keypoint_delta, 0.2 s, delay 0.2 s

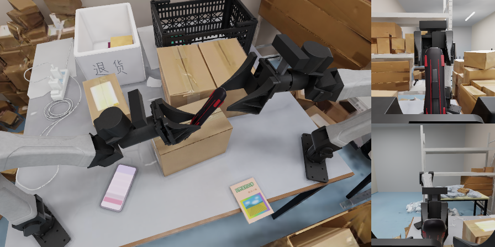R 100 400 362, -95 -15 -26, -27 1 96, 62. L 22 475 343, 94 -23 24, 25 0 -97, 32. Camera 766, 0 81 58, 100 0 0

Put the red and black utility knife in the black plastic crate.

R483491496499494507503494499 L500500500496500517504500483
